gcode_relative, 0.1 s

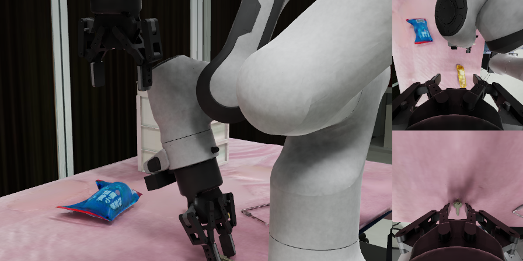R 240 120 21, -34 -3 -94, 9 -100 0, 39. L 328 258 311, -2 -3 -100, -100 -6 2, 85. Camera -358 930 448, 61 -76 -21, -78 -63 0

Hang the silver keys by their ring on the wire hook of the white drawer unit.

T1 G91 G1 X0.1 Y0.3 Z0.1 A0.0 B0.0 C0.0 S0.3
